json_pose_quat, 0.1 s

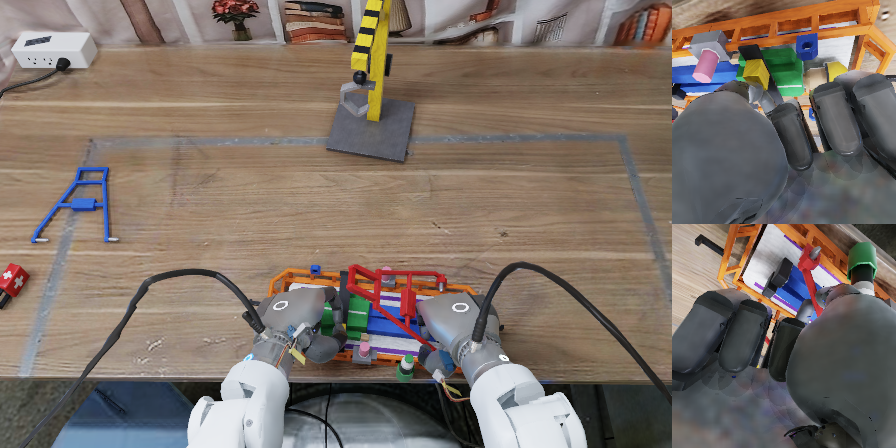R 321 -94 71, 3 11 -99, -99 16 -1, 2, tips -29 -163 221, -27 -173 223, -10 -145 132, 11 -149 125, 27 -153 115. L 354 20 71, 11 -50 -86, 95 32 -6, 0, tips -20 161 226, -23 166 227, -4 146 139, 19 148 135, 33 153 123. Camera 38 34 879, 52 -1 -86, -2 -100 0
{"right": {"position": [0.321, -0.094, 0.071], "rotation": [0.048, -0.646, 0.761, 0.032], "gripper": 0.002, "thumb": [-0.029, -0.163, 0.221], "index": [-0.027, -0.173, 0.223], "middle": [-0.010, -0.145, 0.132], "ring": [0.011, -0.149, 0.125], "little": [0.027, -0.153, 0.115]}, "left": {"position": [0.354, 0.020, 0.071], "rotation": [0.194, 0.556, 0.789, -0.178], "gripper": 0.000, "thumb": [-0.020, 0.161, 0.226], "index": [-0.023, 0.166, 0.227], "middle": [-0.004, 0.146, 0.139], "ring": [0.019, 0.148, 0.135], "little": [0.033, 0.153, 0.123]}}

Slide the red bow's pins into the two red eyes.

{"right": {"position": [0.322, -0.095, 0.073], "rotation": [0.050, -0.646, 0.761, 0.031], "gripper": 0.000, "thumb": [-0.029, -0.162, 0.221], "index": [-0.027, -0.172, 0.223]}, "left": {"position": [0.352, 0.020, 0.069], "rotation": [0.189, 0.555, 0.789, -0.181]}}
